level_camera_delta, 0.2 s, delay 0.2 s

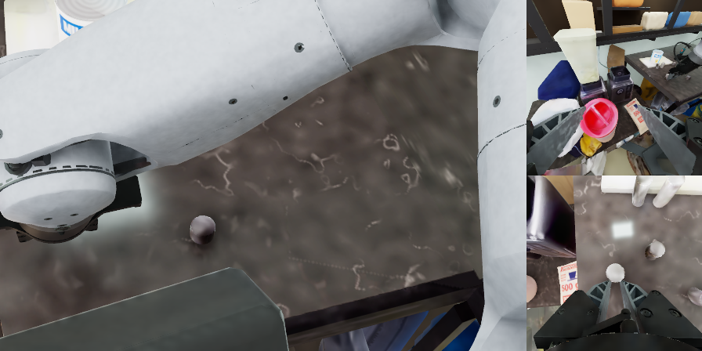R -102 671 377, -7 96 27, 96 0 26, 13. L -456 488 90, 2 58 82, 100 0 -2, 83. Camera 692, 11 82 56, 99 -13 0

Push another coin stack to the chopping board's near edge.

R493501527500500500499
